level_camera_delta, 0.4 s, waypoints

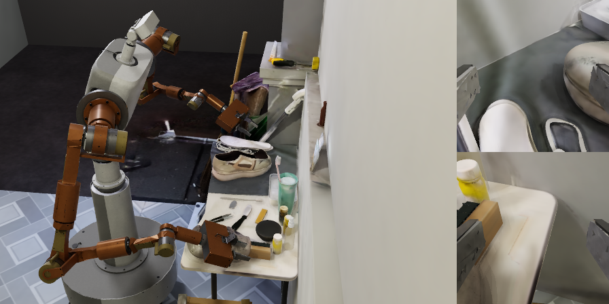R 54 1190 1150, 88 47 12, 14 -1 -99, 54. L 108 1165 1887, 79 42 -44, -55 19 -81, 57. Camera 1300, 0 56 83, 100 0 0

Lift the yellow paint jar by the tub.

R547488559498467506499 L554442379518539534499
